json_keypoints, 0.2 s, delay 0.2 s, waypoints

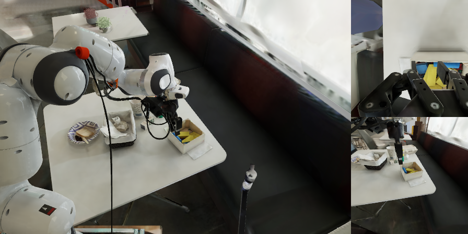R 456 -360 129, -25 -18 -95, 82 48 -31, 41. Camera -242 -365 904, 71 0 -70, 1 -100 0
{"arm": {"points": [486.3, -338.8, 243.6, 431.2, -374.7, 138.7, 481.0, -345.3, 120.1]}}

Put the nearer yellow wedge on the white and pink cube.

{"arm": {"points": [510.2, -366.6, 222.8, 452.9, -401.7, 118.9, 504.7, -376.5, 99.6]}}
